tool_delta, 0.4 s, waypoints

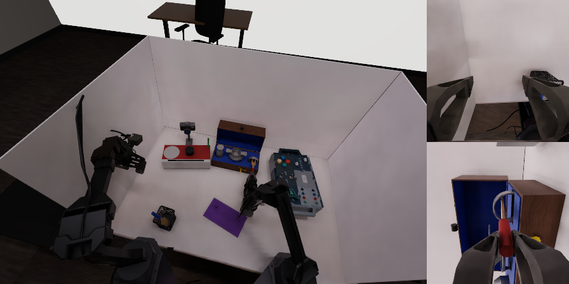R 241 900 503, 25 6 97, -1 100 -6, 13. L -329 731 422, 2 100 8, 96 0 -28, 69. Camera 987, 2 78 63, 100 -3 0

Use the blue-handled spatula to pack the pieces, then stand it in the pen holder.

R499497458498497499487 L500500500500500500501
